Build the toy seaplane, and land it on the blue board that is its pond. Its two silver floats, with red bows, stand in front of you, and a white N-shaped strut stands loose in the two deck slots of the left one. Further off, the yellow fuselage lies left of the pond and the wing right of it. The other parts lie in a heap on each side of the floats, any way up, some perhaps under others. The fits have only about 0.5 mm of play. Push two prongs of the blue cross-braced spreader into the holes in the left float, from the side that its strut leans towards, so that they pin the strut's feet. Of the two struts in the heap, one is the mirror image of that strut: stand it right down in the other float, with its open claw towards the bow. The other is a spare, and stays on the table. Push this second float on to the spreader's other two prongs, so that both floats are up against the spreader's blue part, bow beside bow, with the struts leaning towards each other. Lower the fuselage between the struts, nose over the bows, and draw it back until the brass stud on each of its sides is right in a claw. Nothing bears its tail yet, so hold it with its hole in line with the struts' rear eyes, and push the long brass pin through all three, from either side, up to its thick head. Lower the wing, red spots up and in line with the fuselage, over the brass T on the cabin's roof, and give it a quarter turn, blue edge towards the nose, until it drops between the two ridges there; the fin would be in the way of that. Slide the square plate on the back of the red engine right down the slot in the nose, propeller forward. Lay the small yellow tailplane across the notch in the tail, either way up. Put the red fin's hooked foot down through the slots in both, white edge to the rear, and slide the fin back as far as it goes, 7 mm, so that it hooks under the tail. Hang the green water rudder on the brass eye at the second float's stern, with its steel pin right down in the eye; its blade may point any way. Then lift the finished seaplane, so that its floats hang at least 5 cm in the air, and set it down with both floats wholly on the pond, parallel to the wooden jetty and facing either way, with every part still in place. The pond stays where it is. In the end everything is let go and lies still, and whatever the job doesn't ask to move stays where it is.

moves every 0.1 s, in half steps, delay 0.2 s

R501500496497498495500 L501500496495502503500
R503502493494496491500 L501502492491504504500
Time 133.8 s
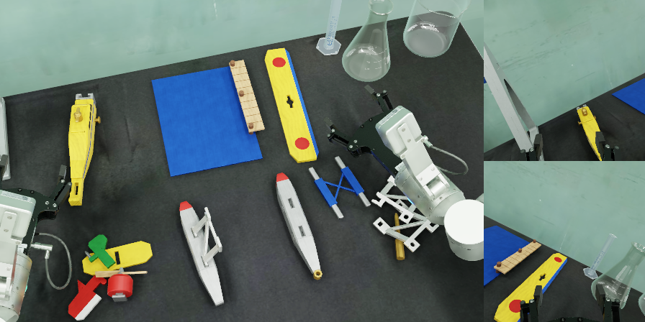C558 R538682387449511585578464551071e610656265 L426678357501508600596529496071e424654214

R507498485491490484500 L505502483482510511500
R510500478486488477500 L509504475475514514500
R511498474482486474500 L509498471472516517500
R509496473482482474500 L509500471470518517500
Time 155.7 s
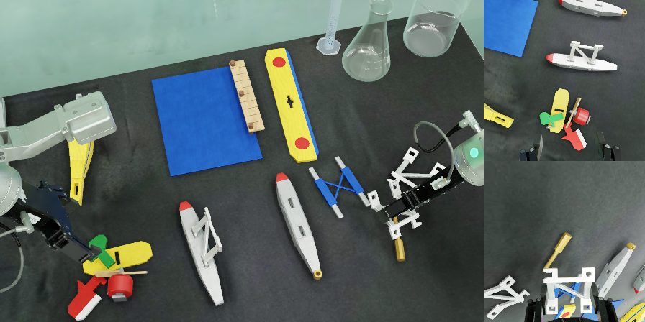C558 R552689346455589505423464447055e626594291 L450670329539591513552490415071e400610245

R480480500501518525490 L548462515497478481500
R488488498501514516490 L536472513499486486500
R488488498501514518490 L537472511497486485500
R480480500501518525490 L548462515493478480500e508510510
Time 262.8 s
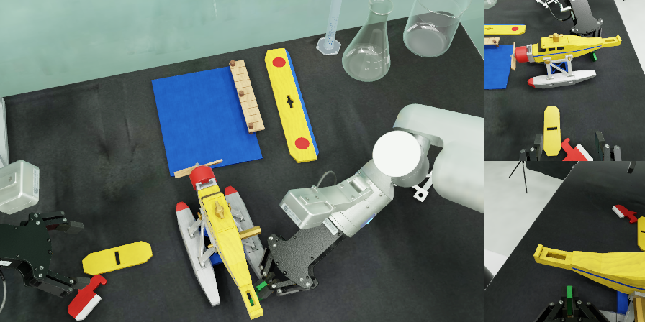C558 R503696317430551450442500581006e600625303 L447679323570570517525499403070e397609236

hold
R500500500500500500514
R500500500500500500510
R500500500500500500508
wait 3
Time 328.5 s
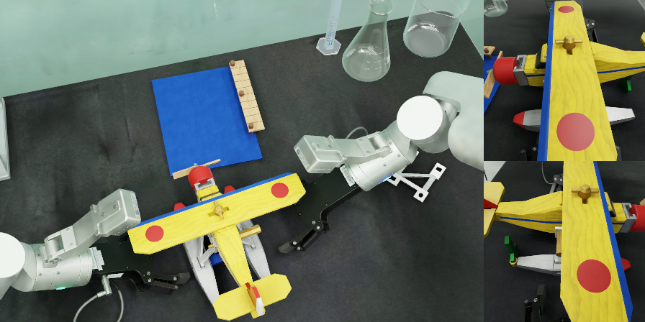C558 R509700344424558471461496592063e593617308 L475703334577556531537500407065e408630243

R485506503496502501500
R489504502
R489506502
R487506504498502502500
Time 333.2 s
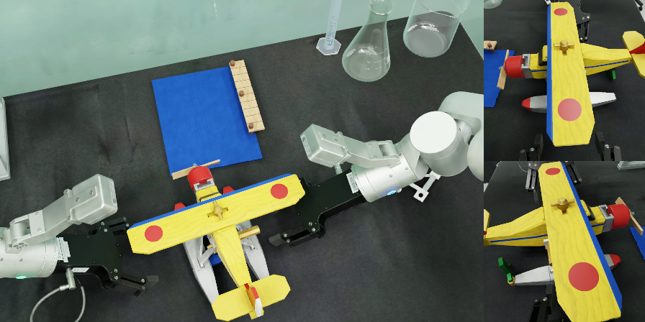C558 R508696343418554483482505598042e603614305 L464692329572566524532499405070e402621239

R527482489496524489500 L439460489499504506500
R527480489496528489500 L438460484499506506500
R522482492497522493500 L447468492501504504500
R522482490498526491500 L456478494499500504500
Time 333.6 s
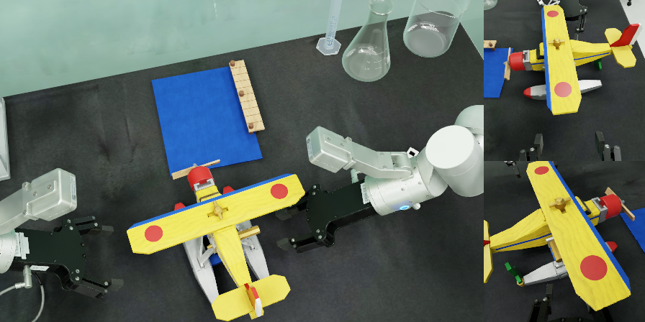C558 R512694340420560494497507600042e612609301 L456685325571567520528499404070e399616237

R524478490498534489500 L465482493499500504500
R521472484498536491500 L474490497
R517470485498536491500 L486498499
R509468485498536491500 L492502499
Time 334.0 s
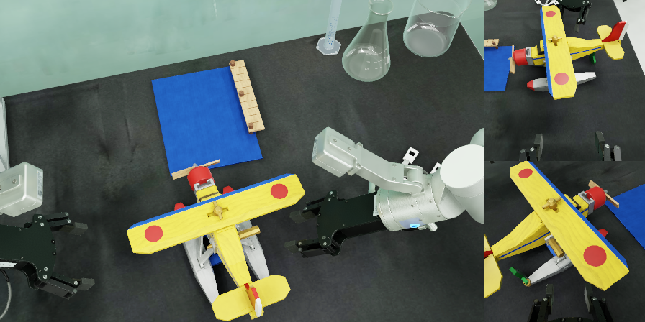C558 R516690337426566511522509597042e622605295 L448679323570569518525500403070e397613235

R502466488499536494500 L492502500
R492466488499536496500e510510488 L492504500
R488468488501536496500e500514498 L492504500
R478472486503536496500 L494502499e497486506
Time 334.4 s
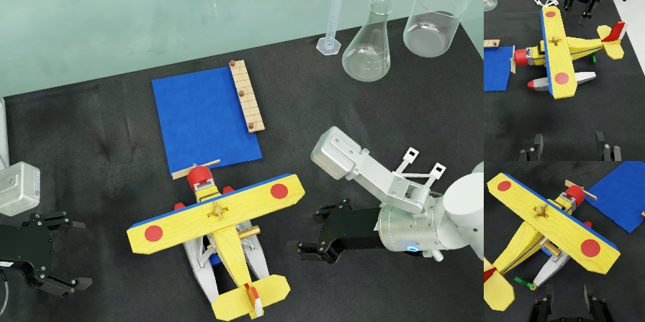C558 R517684335435571529548508587042e626603291 L448678323570569518525500403070e397612234

R469472482503534496500 L494502499e497484506
R455474481504532499500 L494502499
R448476482504534501500 L500500502
R443484481506532501500
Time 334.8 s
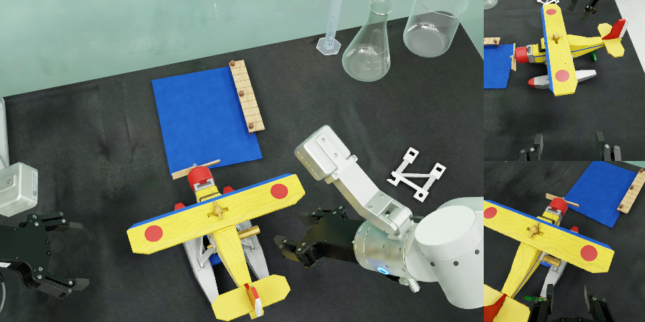C558 R513678333448572547570505571042e621606295 L447679323570569518525500403070e397611235

R442490483508528501500
R456498484504518501500
R467502492504514501500
R474504499506516501500
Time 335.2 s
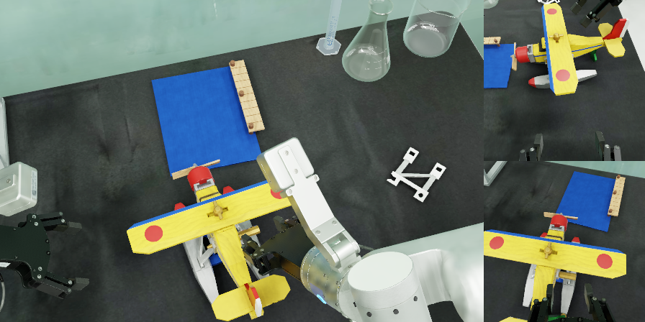C558 R504674330459569560584502555042e607612304 L447679323570570518525500403070e397611235

R474506497506514501500 Le499488506
R478506498504512501500 Le499486506
R484504501502510500500
R489504502502506500500
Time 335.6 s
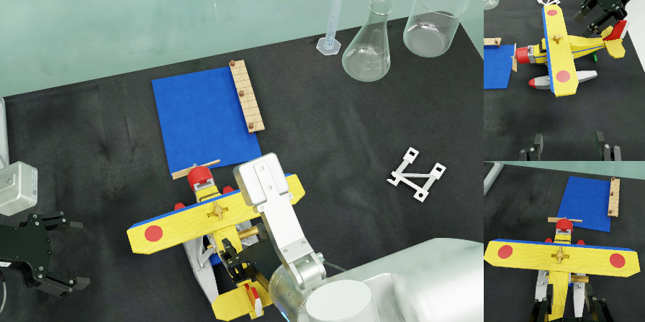C558 R499675328465566566589501546042e595617308 L447679323570569519526500403070e396610235

R492500509506506499500
R493504507506508499500e433426520
R488500508509506498500
R490498508507504497500
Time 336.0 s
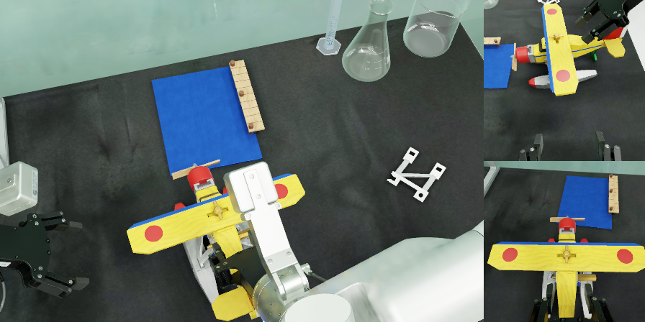C558 R495676327469565569592502540042e585609312 L447679323570570518525500403070e396609235

R497500507e475472501
R502498509e492484500
R502498509
R503500507
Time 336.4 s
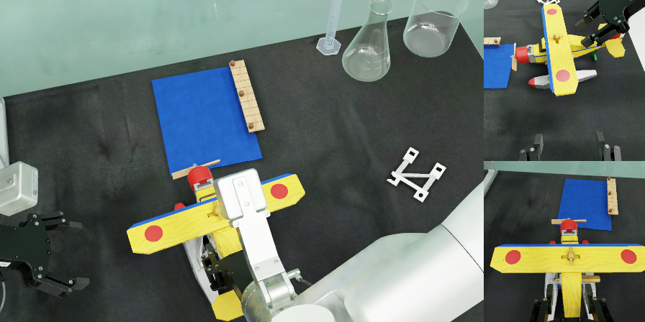C558 R494676327471564571593500538042e576600313 L447679323570569518525500403070e396609235

R503500507
R503500507
R501500504
hold
hold
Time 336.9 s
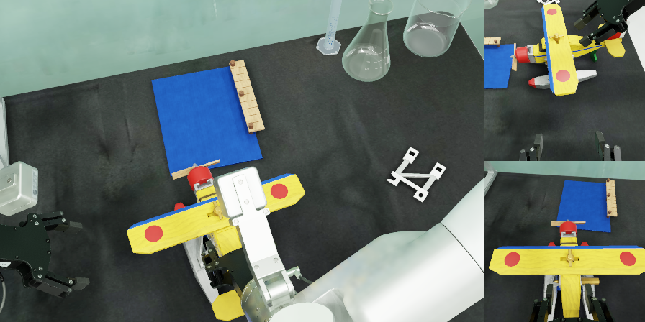C558 R494676328471563572593500538042e575600313 L447679323570569518525500403070e396609235

hold
R501504504
R501508506
R499514508e482478501
R497518507e476472500
R496508509
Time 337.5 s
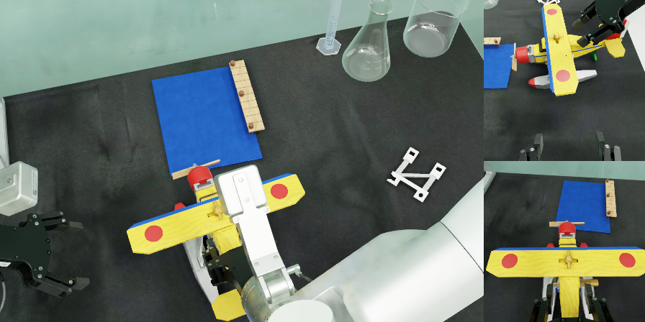C558 R494677329471564572593500537042e575600313 L447679323570569518525500403070e396609235

R497510507
R497514507e480482498
R497512506e474476497
R497508507
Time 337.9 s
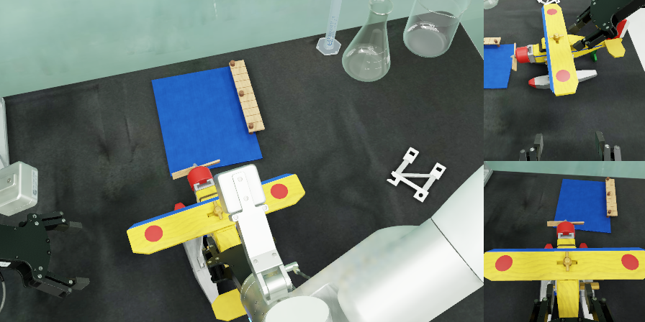C558 R494680330471564572593500537042e572597313 L447679323570569518525500403070e396609235

R495512505
R496514501
R496510497e484492499
R498506498e486488497
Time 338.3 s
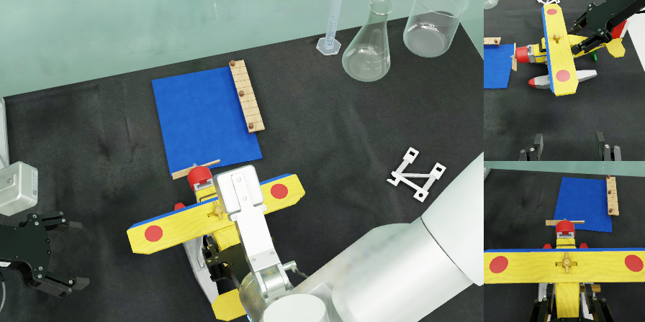C558 R493682332472563572593500537042e569594313 L447679323570569518525500403070e396609235

hold
R498498500500500500460
R496500497500500502460
R498500500500500502470
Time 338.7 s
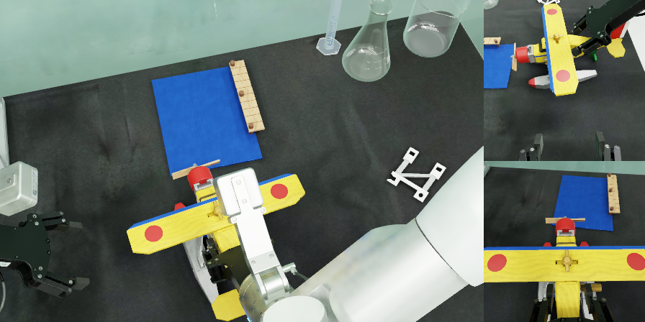C558 R493683332471564572593500537036e567594313 L447679323570569518525500403070e396609235

R498498500500500500470
R498498500500500500470
R498492500
R498486500
R498482500
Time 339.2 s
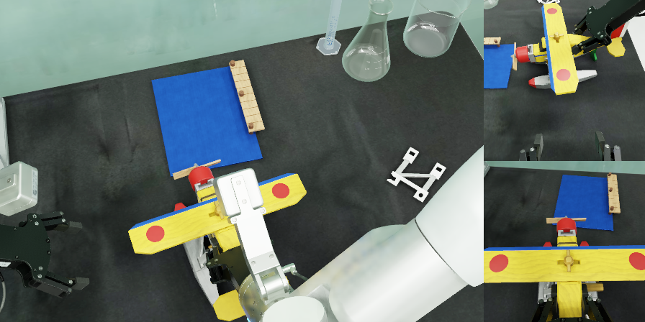C558 R493683332471564572593500537030e567593313 L447679323570569518525500403070e396609235

R498478502
R495474503
R495474505e500476498
R495480505e498480498
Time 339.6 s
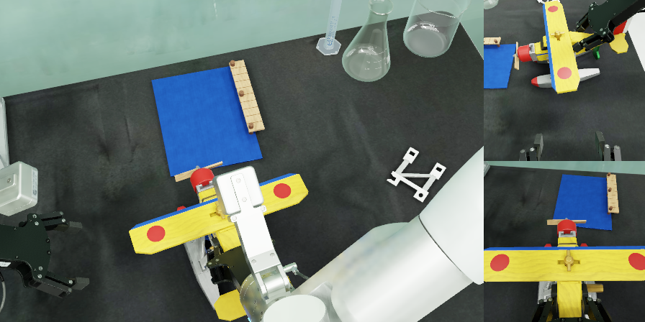C558 R494682331472565571593499537030e568592313 L447679323570569518525500403070e396609235

R493486505
R496492501
R496494501
R496494501
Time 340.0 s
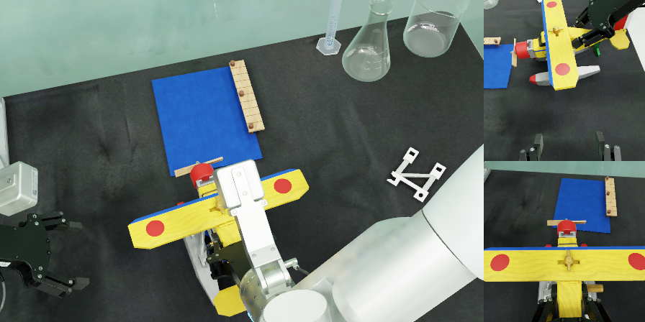C558 R494679331472564571593500537030e568589312 L447679323570569518525500403070e396609235

R495494503
R496494501
R498496502
R498496502
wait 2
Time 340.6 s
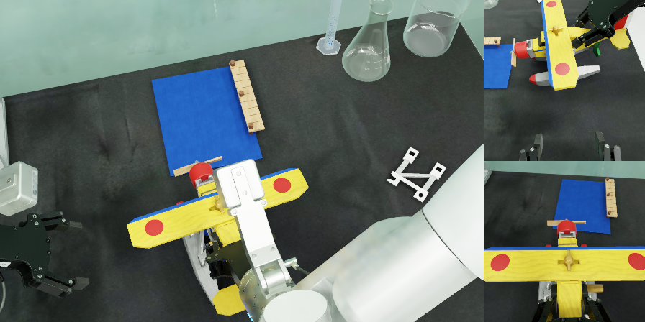C558 R493679331472564572593500537030e568589312 L447679323570569518525500403070e396609235

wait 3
R498492510
R497486518
R495468540502504500490
R494456556502506500490
R489446567504506503490
R489446569504508503490
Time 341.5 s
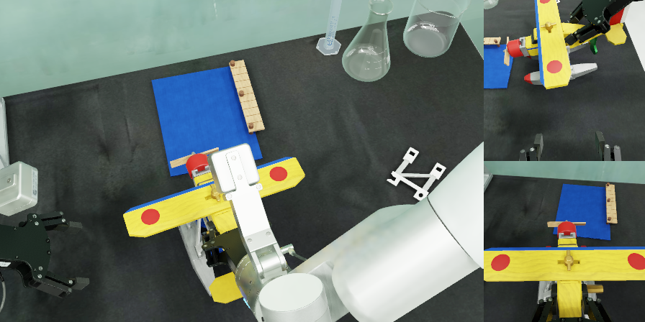C558 R492675336472564571593499537030e570587312 L447679323570569518525500403070e396609235

R491456570504508501490
R488464573502506500490e518514503
R495480548e517522505
R497494550501508504490
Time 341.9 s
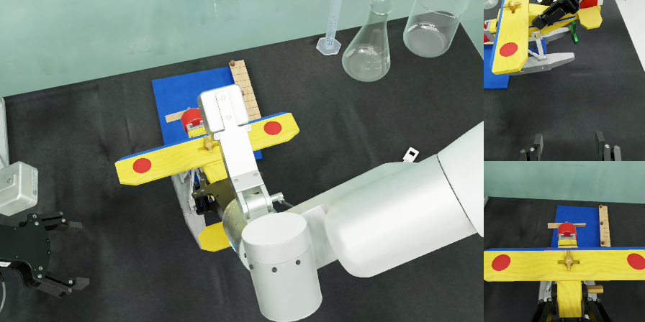C558 R489666349474563573594499534030e572584312 L447679323570569518525500403070e396609235

R493504560502506500490
R494500552
R491506549500504500490e497532504
R487514559500504500490e493544505
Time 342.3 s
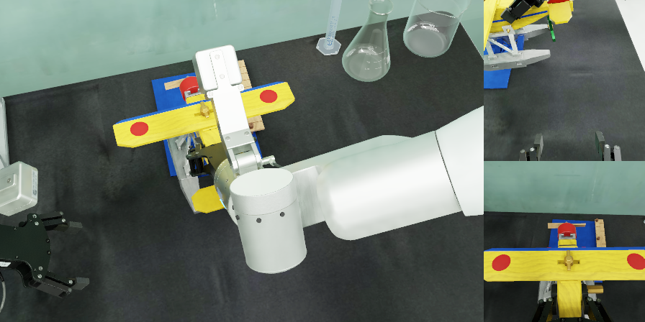C558 R488664358476562575595499531030e574587312 L447679323570569518525500403070e396609235

R493510548500506502490
R496522544500506502490
R488534551502504502490
R495528540
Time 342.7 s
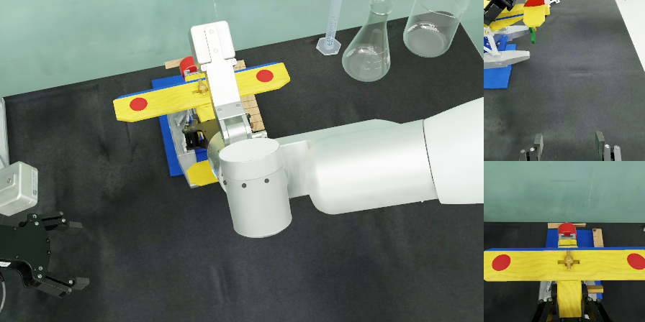C558 R486666369478561576596500529030e572593313 L447679323570569518525500403070e396609235

R497532540500504498490e484542499
R491536547500504498490e480550498
R492530541
R494526529500504500490
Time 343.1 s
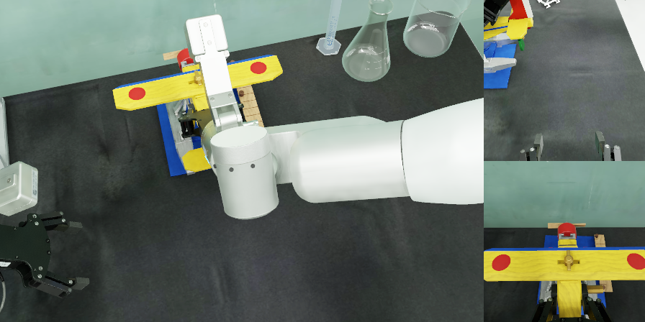C558 R484671378479560577596499527030e569599313 L447679323570569518525500403070e396609235

R495520528
R495520526
R498518522502504500490
R499514518
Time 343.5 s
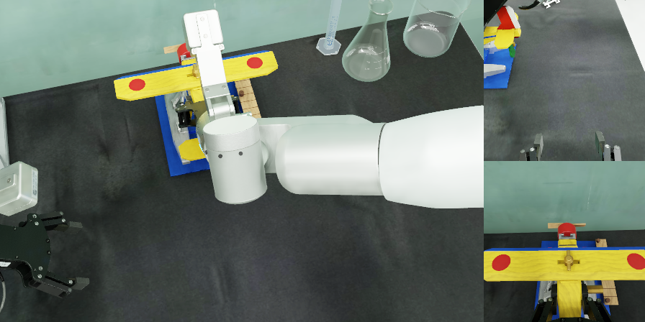C558 R483676385480560577597500525030e565604312 L447679323570569518525500403070e396609235

R498510512
R498510512e496518497
R500510512e494520497
R500512512
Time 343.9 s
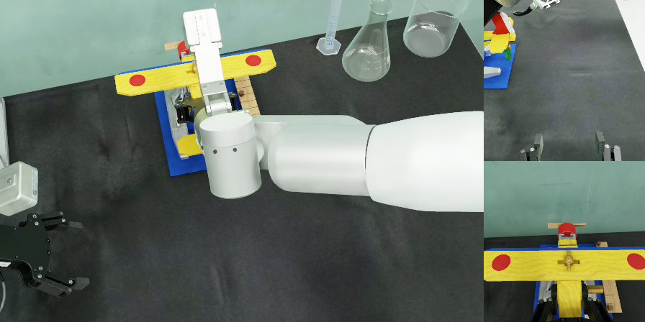C558 R482678388481559578597500524030e562606312 L447679323570569518525500403070e396609235

R498510512
R497504507
hold
hold
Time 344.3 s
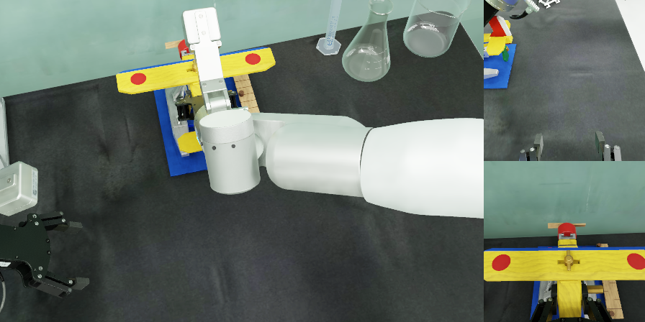C558 R482680390481559578597500524030e561609311 L447679323570569518525500403070e396609235

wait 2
R502502500504500503490
R504506501506498503490
R506510499506496503490
R508512500
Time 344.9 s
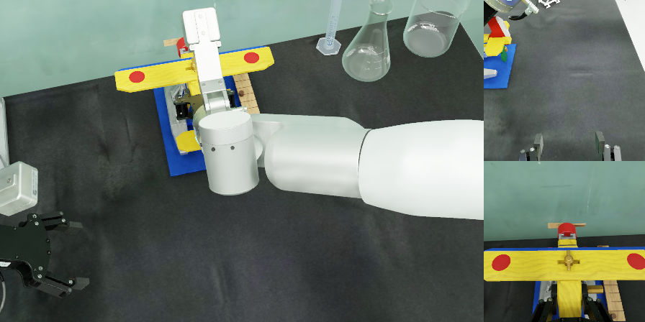C558 R481679391480558579597501524030e561610311 L447679323570569518525500403070e396609235

R506510501
R504508501
R504504503
R504506501
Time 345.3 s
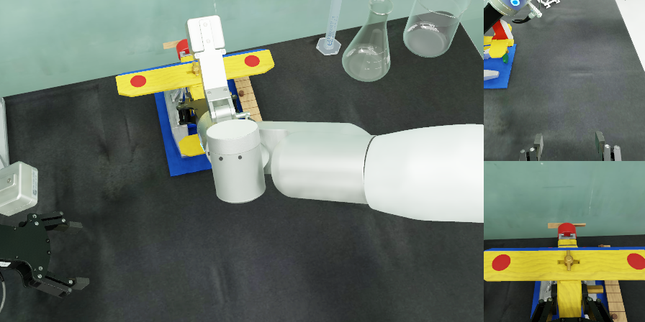C558 R482681391478556580597501526030e563611311 L447679323570569518525500403070e396609235

R502506500
R502504500
R502504498
R502504498e506510499
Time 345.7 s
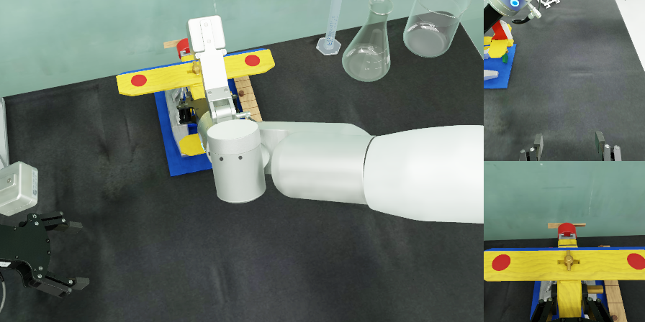C558 R482681391478556580597501525030e563611311 L447679323570569518525500403070e396609235

R502504498
R502504498
R504504501
R504502501
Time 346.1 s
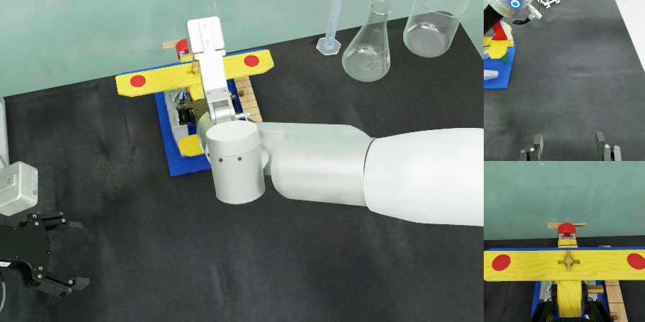C558 R482681391478556580597501526030e563612311 L447679323570569518525500403070e396609235

hold
hold
hold
hold
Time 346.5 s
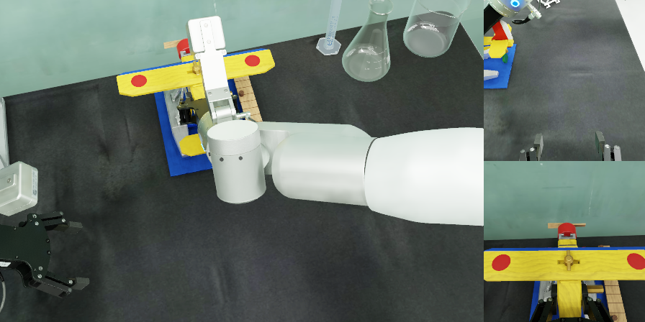C558 R482681391478556580597501526030e563612311 L447679323570569518525500403070e396609235

R500502500500500500508
hold
hold
hold
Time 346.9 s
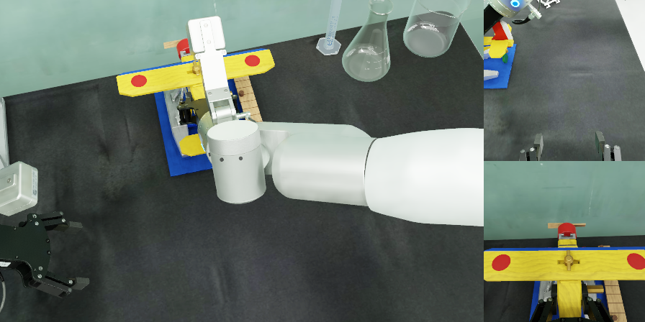C558 R482681391478556580597501526030e563612311 L447679323570569518525500403070e396609235

hold
R500500500500500500514
R500500500500500500510
R500502500500500500506
hold
